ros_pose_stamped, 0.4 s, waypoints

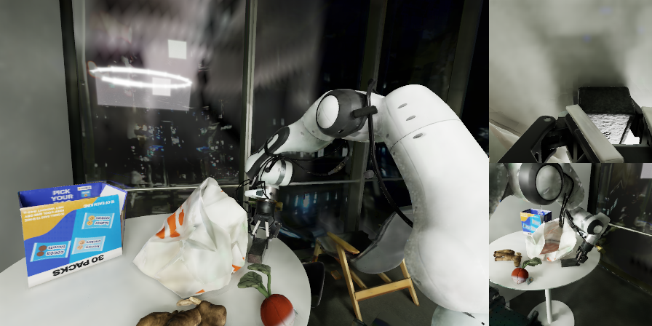R 585 -145 15, -23 36 -90, -83 -56 -1, 47. Camera 1 459 452, 75 -65 -15, -65 -76 5
pose: {position: {x: 0.5847, y: -0.1445, z: 0.0146}, orientation: {x: -0.861, y: 0.458, z: 0.191, w: 0.106}}
gripper: {position: 0.0470}

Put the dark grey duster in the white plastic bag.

pose: {position: {x: 0.5807, y: -0.1462, z: 0.0176}, orientation: {x: -0.861, y: 0.460, z: 0.193, w: 0.102}}
gripper: {position: 0.0071}
